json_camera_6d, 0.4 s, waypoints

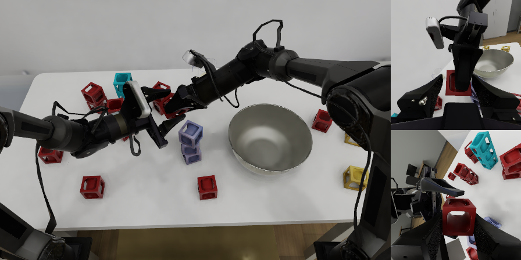R -49 -52 670, -82 41 41, 43 -3 90, 45. L -53 -58 664, 80 -34 49, 50 84 -22, 67. Camera 695, -2 -59 -81
{"right": {"position": [-0.049, -0.052, 0.670], "rotation": [-0.384, -0.911, 0.152, 0.433, -0.032, 0.901], "gripper": 0.045}, "left": {"position": [-0.053, -0.058, 0.664], "rotation": [0.335, -0.424, -0.842, 0.498, 0.838, -0.224], "gripper": 0.067}}

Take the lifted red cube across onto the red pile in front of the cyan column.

{"right": {"position": [-0.049, -0.052, 0.670], "rotation": [-0.383, -0.911, 0.152, 0.434, -0.032, 0.900], "gripper": 0.020}, "left": {"position": [-0.053, -0.057, 0.670], "rotation": [0.352, -0.431, -0.831, 0.500, 0.837, -0.222], "gripper": 0.068}}
